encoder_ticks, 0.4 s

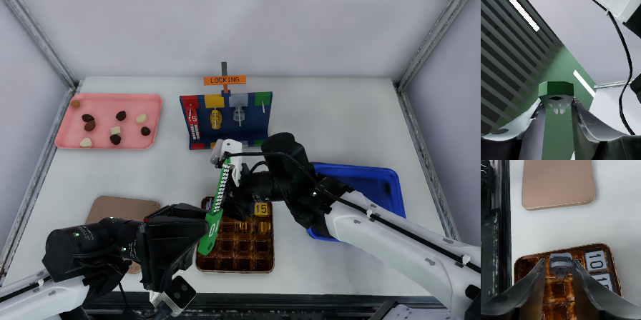R joints 39 87 54 3 -43 -8, 240 32 184, 5 93 -37, 97 -14 -21, 22. L joints -45 67 23 79 53 104, 129 21 379, -21 -91 35, 61 -41 -68, 26. Camera 27 -23 737, 49 1 -87, 1 -100 0
2491,3035,2657,2082,1555,1954,22,1536,2812,2307,2949,2653,3229,26

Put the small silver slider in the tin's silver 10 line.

2527,3108,2597,2208,1578,1868,11,1536,2812,2307,2949,2653,3229,0
